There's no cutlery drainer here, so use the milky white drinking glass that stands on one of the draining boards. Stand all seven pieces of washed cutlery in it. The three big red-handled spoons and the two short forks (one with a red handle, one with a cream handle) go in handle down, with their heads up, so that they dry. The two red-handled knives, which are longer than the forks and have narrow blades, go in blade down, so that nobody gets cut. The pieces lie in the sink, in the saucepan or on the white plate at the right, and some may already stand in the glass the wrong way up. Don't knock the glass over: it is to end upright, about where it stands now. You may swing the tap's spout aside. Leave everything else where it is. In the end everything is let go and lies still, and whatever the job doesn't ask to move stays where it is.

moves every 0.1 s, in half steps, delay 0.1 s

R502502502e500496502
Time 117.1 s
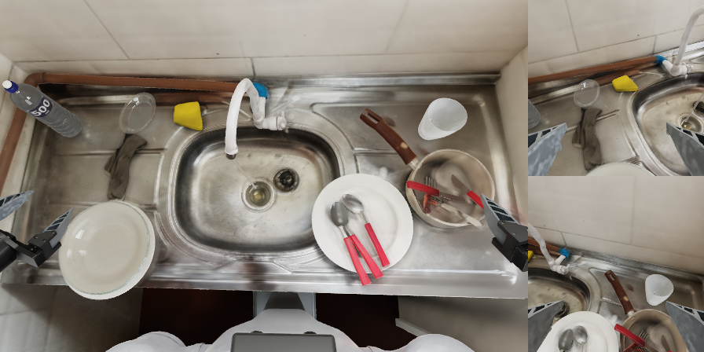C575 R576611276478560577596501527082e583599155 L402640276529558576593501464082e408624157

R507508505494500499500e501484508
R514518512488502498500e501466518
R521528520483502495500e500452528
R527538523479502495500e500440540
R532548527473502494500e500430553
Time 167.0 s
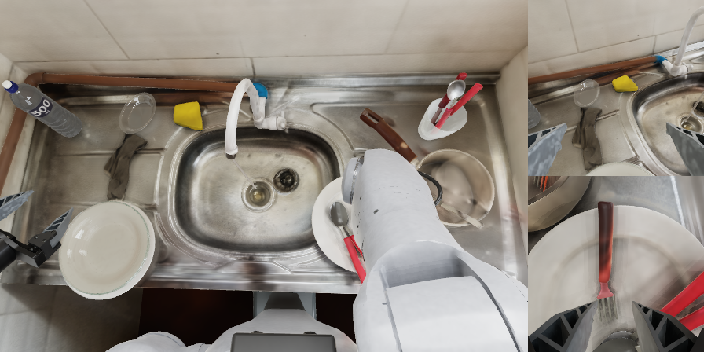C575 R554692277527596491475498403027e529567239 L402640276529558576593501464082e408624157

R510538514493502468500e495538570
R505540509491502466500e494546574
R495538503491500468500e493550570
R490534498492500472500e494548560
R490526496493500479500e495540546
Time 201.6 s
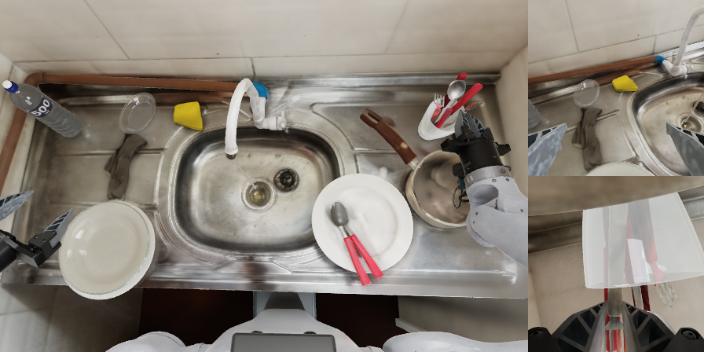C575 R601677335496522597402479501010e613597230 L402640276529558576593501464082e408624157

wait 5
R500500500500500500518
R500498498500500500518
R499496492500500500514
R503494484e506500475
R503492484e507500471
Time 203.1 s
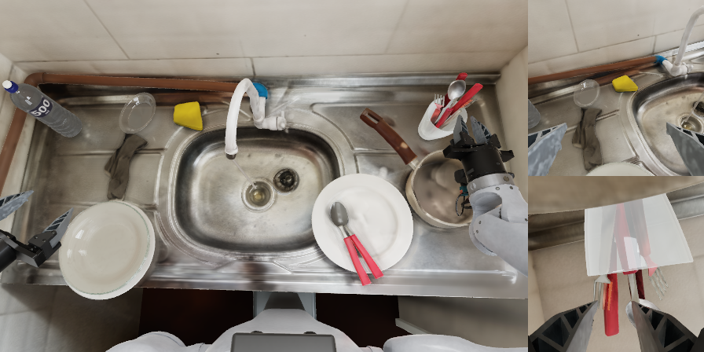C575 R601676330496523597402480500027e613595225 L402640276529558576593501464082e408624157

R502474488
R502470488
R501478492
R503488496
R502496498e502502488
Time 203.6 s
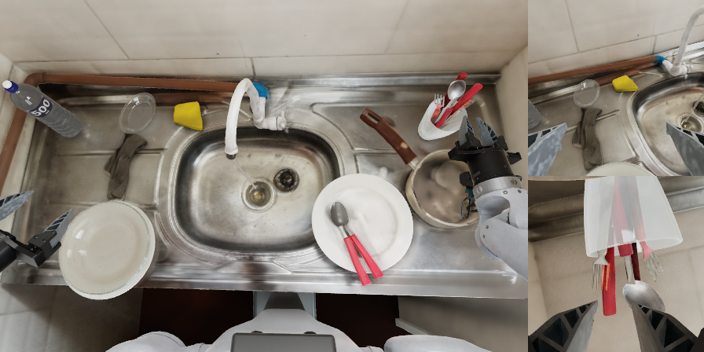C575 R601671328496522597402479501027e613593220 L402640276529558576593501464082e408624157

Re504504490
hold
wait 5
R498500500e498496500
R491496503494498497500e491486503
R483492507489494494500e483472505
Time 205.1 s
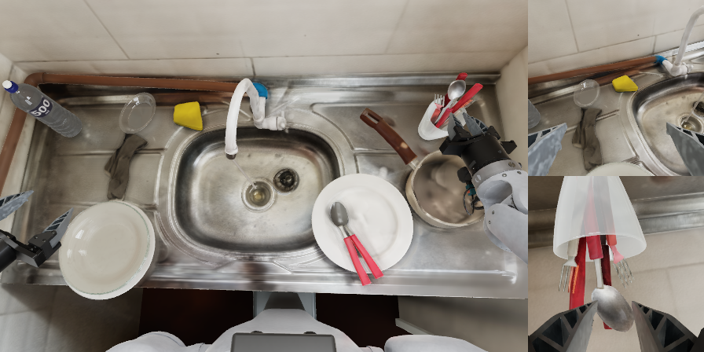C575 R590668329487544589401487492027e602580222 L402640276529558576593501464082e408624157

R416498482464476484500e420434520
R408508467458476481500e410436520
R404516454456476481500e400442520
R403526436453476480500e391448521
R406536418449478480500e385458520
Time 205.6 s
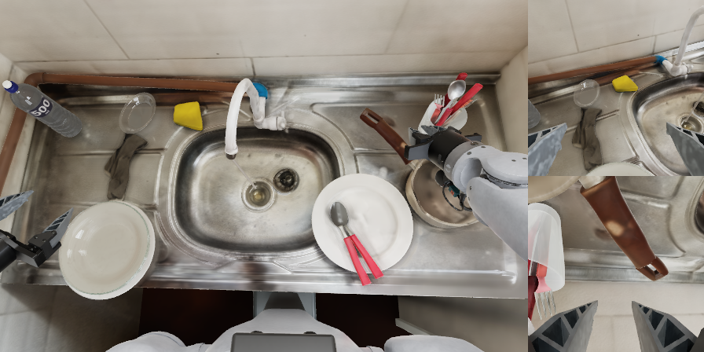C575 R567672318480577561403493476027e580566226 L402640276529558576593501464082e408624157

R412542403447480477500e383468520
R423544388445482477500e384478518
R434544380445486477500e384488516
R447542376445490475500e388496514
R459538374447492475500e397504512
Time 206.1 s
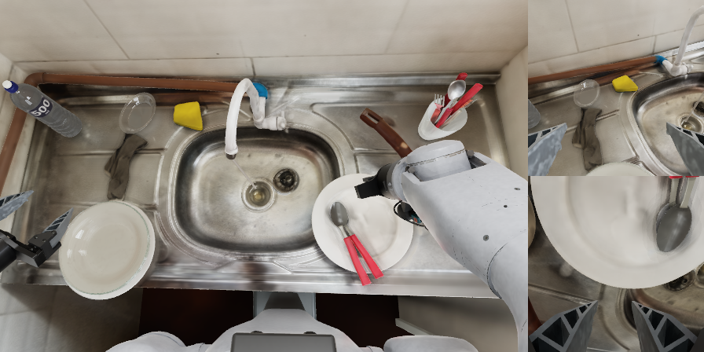C575 R548683289491599513406495468027e553560230 L402640276529558576593501464082e408624157

R471530378453494478500e405510509
R480522387457496479500e416514505
R487516403463498480500e428516505
R490512421470500485500e443516503
R495508441478500488500e457512501
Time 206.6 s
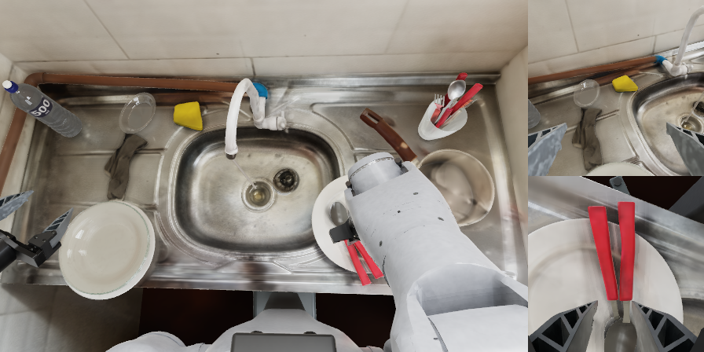C575 R542688261507597476405498468027e534562232 L402640276529558576593501464082e408624157

R497504465487500492500e474508500
R498502486e490504500
R499502496
hold
hold
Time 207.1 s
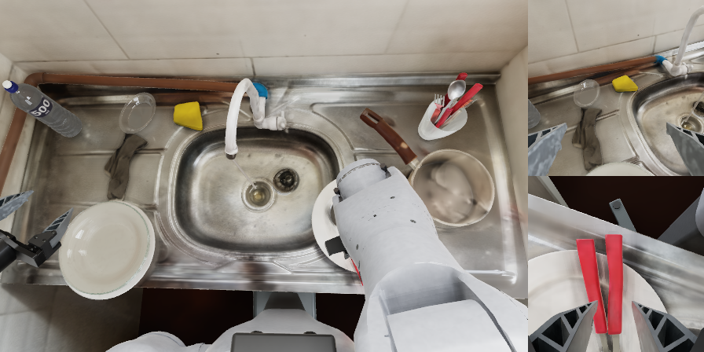C575 R542689257510595470405500468027e530564233 L402640276529558576593501464082e408624157

hold
R502526488e499506518
R506566464500496500500e496518548
R510572449e497522554
R506538462e497514532
R502510486
hold
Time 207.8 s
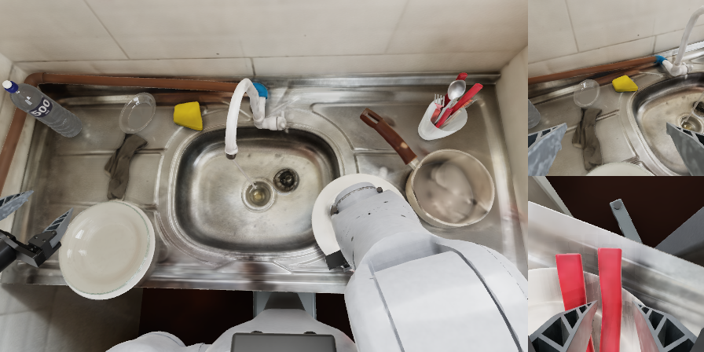C575 R543700251510595470406500466027e529567240 L402640276529558576593501464082e408624157

hold
hold
R495504519e496506512
R481512558e490520535
R470520584e488532553
R472520571e489530545
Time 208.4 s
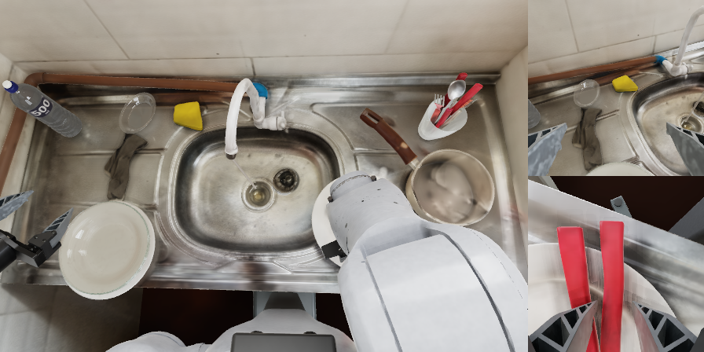C575 R540701260511595471406500466027e528569244 L402640276529558576593501464082e408624157

R487512532e495516521
R497504508
hold
hold
hold
R500500502500502500474
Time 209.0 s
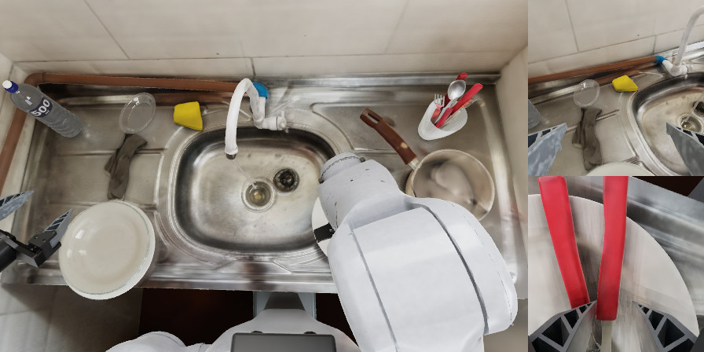C575 R538703264511595470406500466027e527572249 L402640276529558576593501464082e408624157

R500500502500502500474
R500500500500500500486
R500500500500500500487
R500500500500500500487
R500488502
R499476504
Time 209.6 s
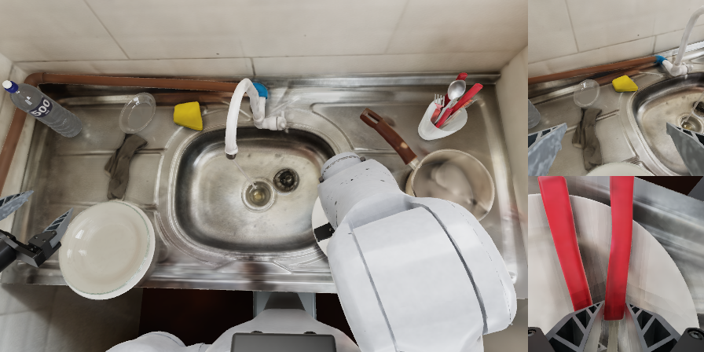C575 R538702264511595470406500467015e528571248 L402640276529558576593501464082e408624157

R497470506e544476489
R495470507e554476490
R489470506
R493472507
R495482505
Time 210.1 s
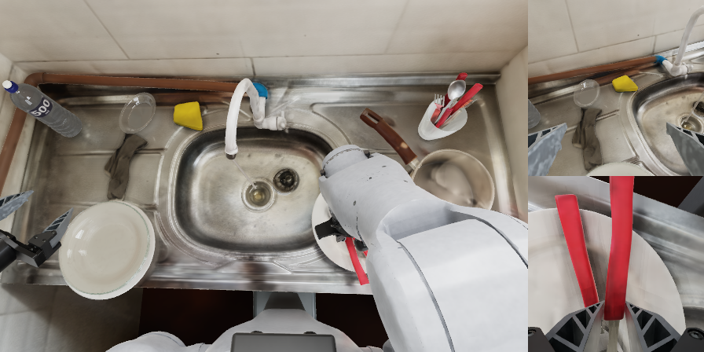C575 R538695265511595470406500467015e535568245 L402640276529558576593501464082e408624157

R495494503e514494498
Re514498502
hold
hold
hold
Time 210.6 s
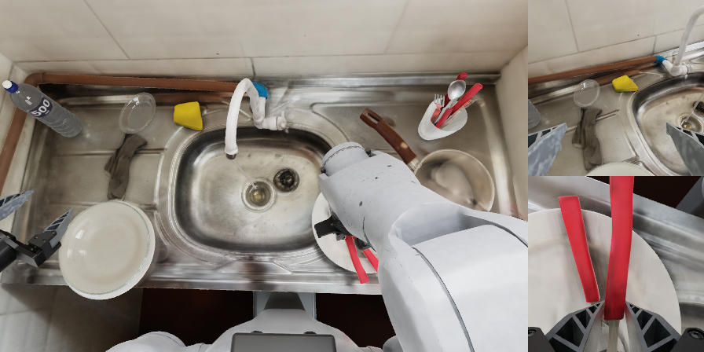C575 R537694266511595470406500467015e537566242 L402640276529558576593501464082e408624157

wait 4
R497496508508496503490e506492489
R485484528525488510490e517476458
R468464550546478515490e529462422
R452444561559470522490e537458395
R444432556561466522490e541464385
R447432542554470519490e537476395
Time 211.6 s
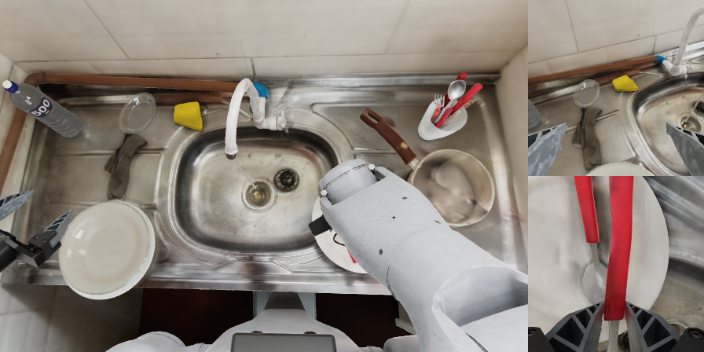C575 R528685278498599511415504448015e542560229 L402640276529558576593501464082e408624157

R464450525537480512490e524488427
R485476508515492505490e511496467
R498494500
hold
hold
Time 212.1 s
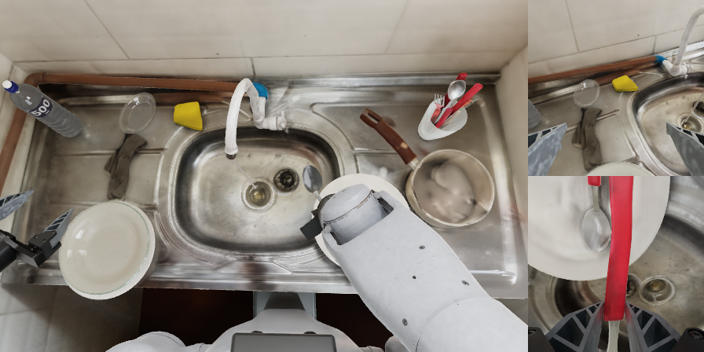C575 R523679281491596526419508442015e548558217 L402640276529558576593501464082e408624157

hold
R502494512504500503490e508500501
R505480543513500508490e524500504
R515458585526502514490e544500505
R530436616537506520490e564502506
R551420636547510524490e582506505
R579412640550512526490e594512507
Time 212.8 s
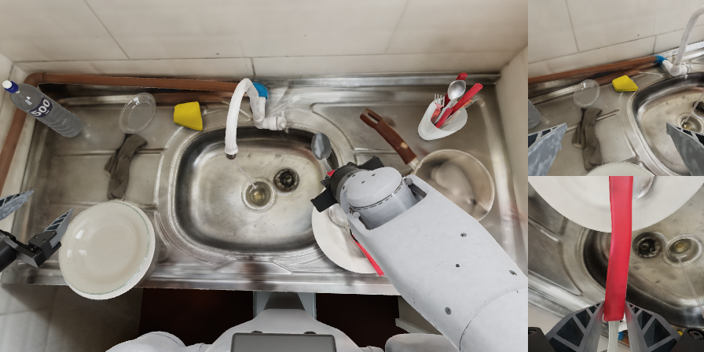C575 R529666305481583552417514446015e559559218 L402640276529558576593501464082e408624157

R608414633551514524490e600520506
R633426617549518522490e604530507
R650446591545520519490e604538507
R654470563540518517490e599544504
R646492538532516515490e589548502
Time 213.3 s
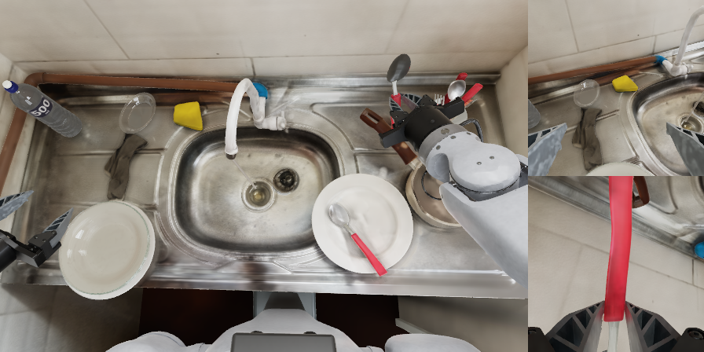C575 R562648332478548585409520464015e582565219 L402640276529558576593501464082e408624157

R631512517526514512490e577548502
R607524503519512507490e562544502
R576528494511508506490e544534501
R543518495507504505490e526522500
R519512497e512510500
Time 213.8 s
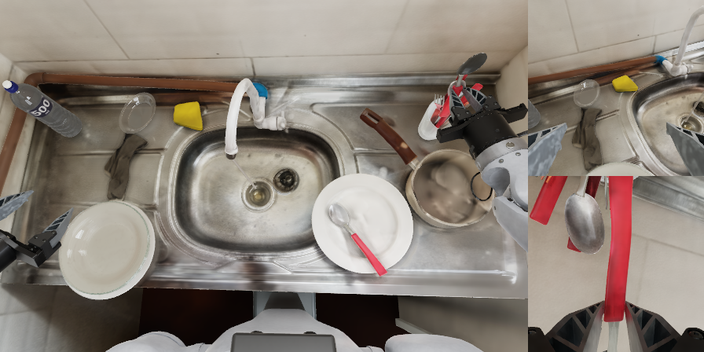C575 R586651334482532593405519475015e597574219 L402640276529558576593501464082e408624157

R504504499
hold
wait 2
R504508501e499500508
R505526505e495500530
R505550509498502498490e491504559
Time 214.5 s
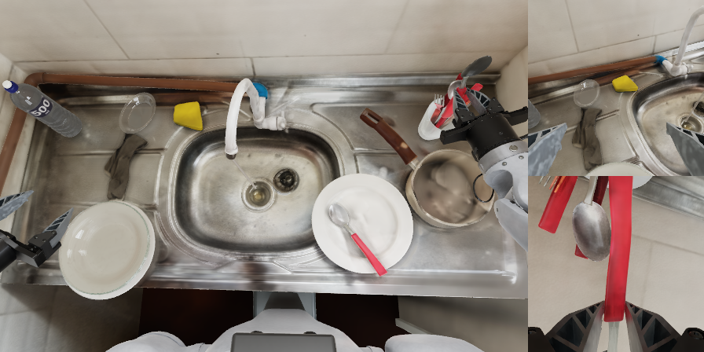C575 R586653335482531593405519475015e597576223 L402640276529558576593501464082e408624157

R507572509e487510581
R503586507e485520593
R502596500e485530595
R499592494e486536587
R496578489e489534569
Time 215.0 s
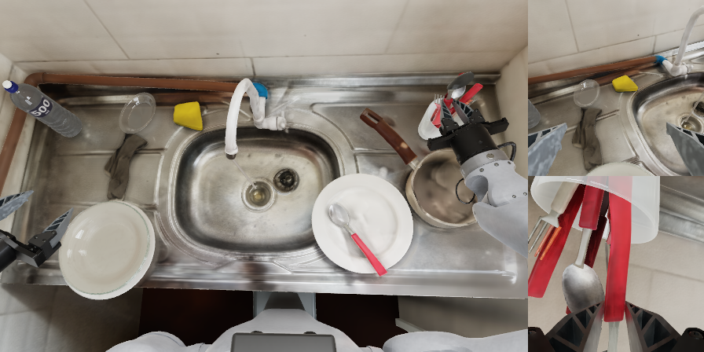C575 R588671336484530594405519477015e595580240 L402640276529558576593501464082e408624157

R495552491496498499490e493524545
R497524495e497512522
R498506500
hold
hold
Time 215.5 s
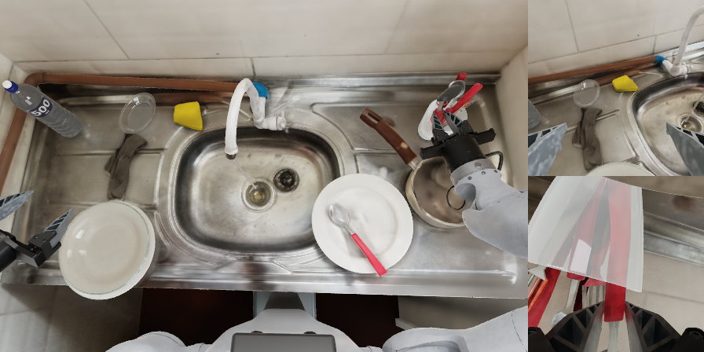C575 R587677335483532593405519476015e594583248 L402640276529558576593501464082e408624157

hold
R498500500500498500514
R498500498500498500514
R501496492500500500511e527504472
R505494485e535504457
R508486485
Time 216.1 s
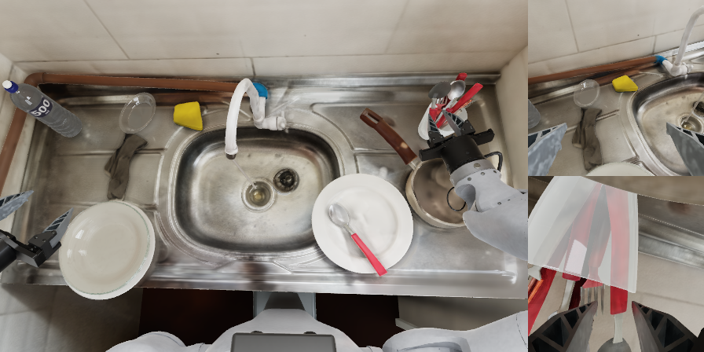C575 R587677333482533593405520475027e596584245 L402640276529558576593501464082e408624157

R506488487
R504492486e524504463
R502492488e531508456
R506490491
R504482490
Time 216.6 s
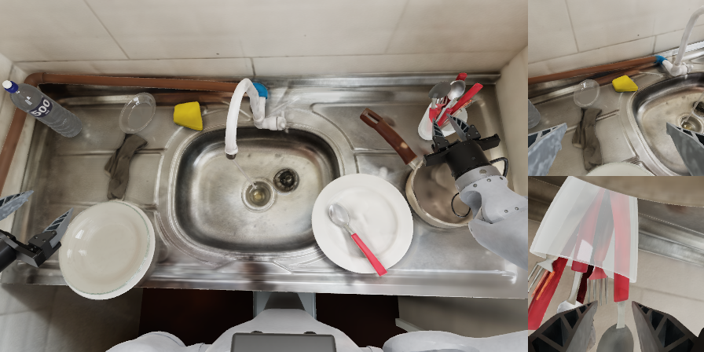C575 R588675330482532593405519475027e601583236 L402640276529558576593501464082e408624157

R504476488e513494458
R504472488e514494452
R501474492
R501486496
R500496498
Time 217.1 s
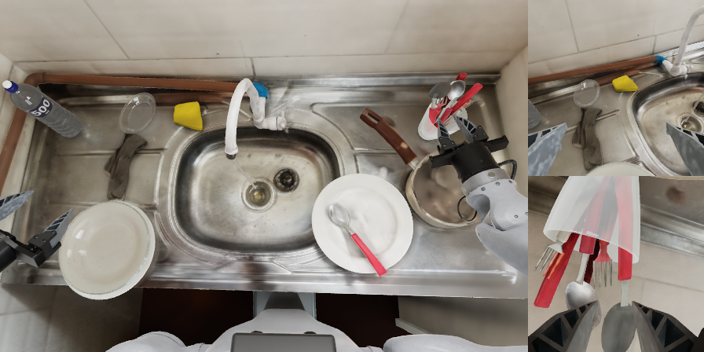C575 R588670328482532593405519475027e603582229 L402640276529558576593501464082e408624157

hold
hold
R498502500496500497500e496494497
R493504495485498492500e485480492
R483504489474494486500e470464485
R479500482469494481500e459456479
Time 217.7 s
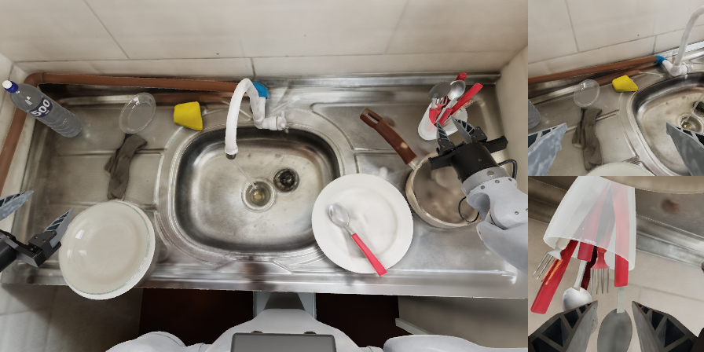C575 R587673326483544588406521472027e600579228 L402640276529558576593501464082e408624157

R482500473467496479500e455456477
R487498470472496483500e459462477
R491494478483498489500e470474483
R497494493493498495500e487488492
R498496500
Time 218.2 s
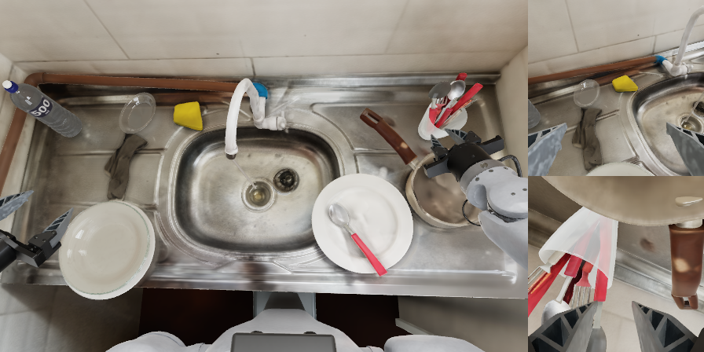C575 R584674320488563576410525465027e592571224 L402640276529558576593501464082e408624157

hold
hold
hold
R498500500498500500500e496498501
R494504497491498494500e481490507
R489508492480496487500e461478516
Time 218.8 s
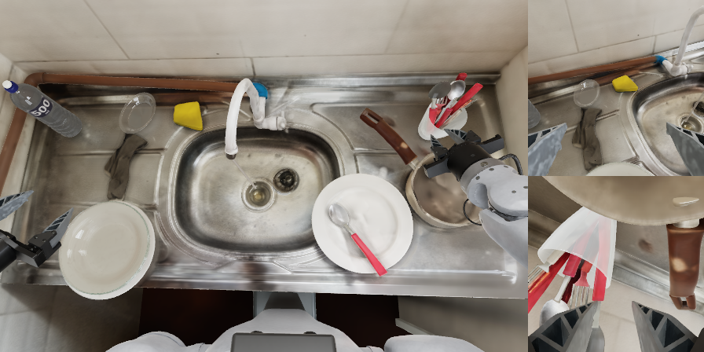C575 R584674320488566574411526463027e588569225 L402640276529558576593501464082e408624157

R482512487470496483500e439470527
R469516479463494480500e420468534
R457522467455494477500e402468541
R443526454449494478500e389474545
R429532440445494477500e379484545
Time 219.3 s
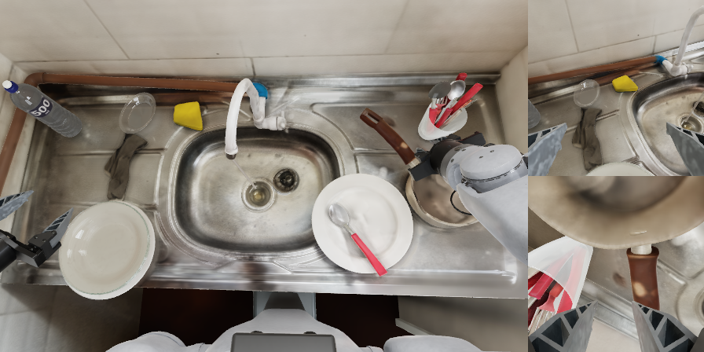C575 R575679312499590544416523451027e569564232 L402640276529558576593501464082e408624157

R417536424443494479500e375496545
R409540408440496480500e374506541
R409540398442500481500e379518535
R412538391446500481500e386524528
R422532392452500484500e401528521
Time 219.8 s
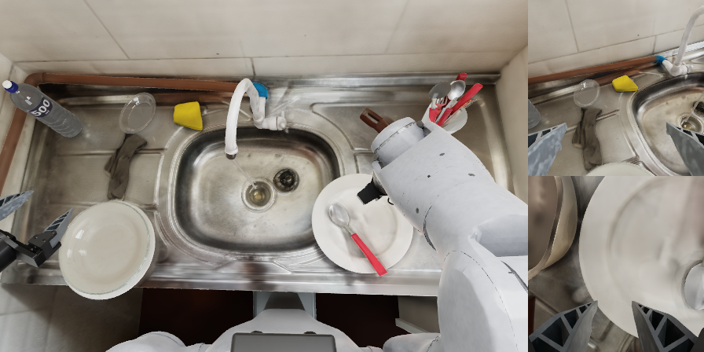C575 R552689287513599493418507443027e542564241 L402640276529558576593501464082e408624157

R436526405459502487500e419530515
R451520425469502489500e439526513
R473512453481502493500e464518508
R489506480492500497500e485508504
R497502495
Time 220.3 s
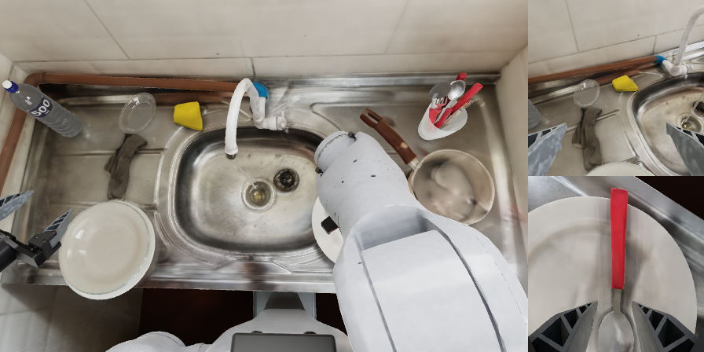C575 R541692271520593470417500444027e528569244 L402640276529558576593501464082e408624157

hold
hold
hold
R505526493e501510518
R514570478e501528547
R518580466e500534553
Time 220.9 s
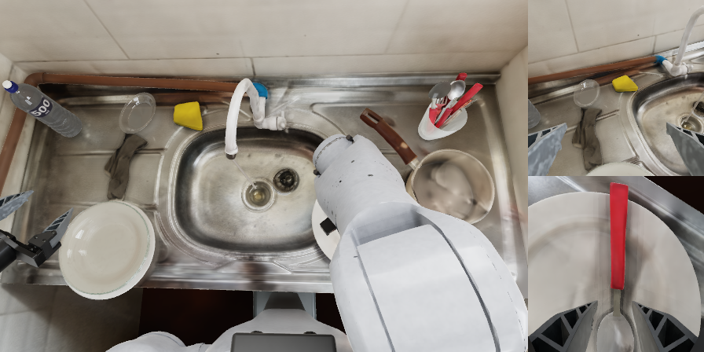C575 R542699270520594472417501444027e527571246 L402640276529558576593501464082e408624157

R512542474e499520530
R506510489
hold
hold
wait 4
R500500500500500500473
